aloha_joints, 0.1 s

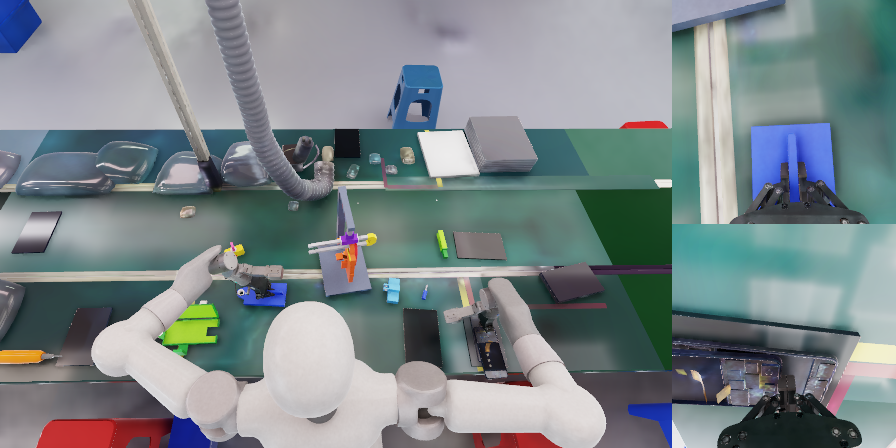R joints 47 98 -72 -98 -8 -2 66, 270 -558 28, -1 -17 -99, 99 11 -3, 0. L joints -79 55 99 -89 -33 14 -59, 409 179 29, -3 -50 -87, -100 7 -1, 8. Camera -97 -16 1244, 55 -3 -84, -4 -100 2
[-1.383, 0.968, 1.725, -1.550, -0.570, 0.246, -1.028, 0.11, 0.827, 1.708, -1.261, -1.706, -0.135, -0.031, 1.160, 0.00]

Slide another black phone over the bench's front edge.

[-1.383, 0.968, 1.725, -1.550, -0.570, 0.246, -1.028, 0.00, 0.824, 1.714, -1.265, -1.711, -0.133, -0.035, 1.156, 0.00]
